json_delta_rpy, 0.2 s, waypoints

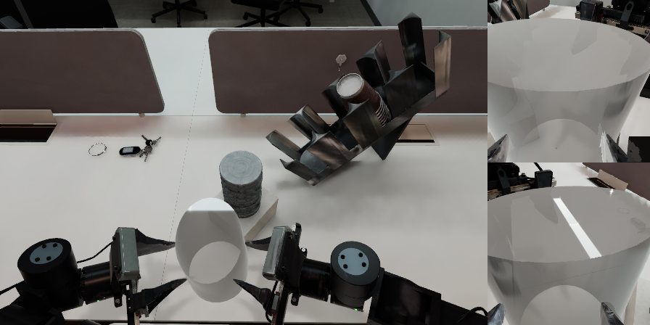R 134 -1 243, 28 93 -24, 96 -29 0, 65. L 133 127 240, 34 -91 -23, -94 -35 1, 65. Camera -16 -3 733, 61 2 -80, 1 -100 -1

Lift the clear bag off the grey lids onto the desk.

{"right": {"position": {"x": -3.7, "y": 5.0, "z": -39.4}, "rotation": {"roll": 2.1, "pitch": -0.5, "yaw": 2.0}, "grip": 0.72}, "left": {"position": {"x": -4.3, "y": -4.8, "z": -40.1}, "rotation": {"roll": -0.9, "pitch": -1.5, "yaw": -2.9}, "grip": 0.73}}
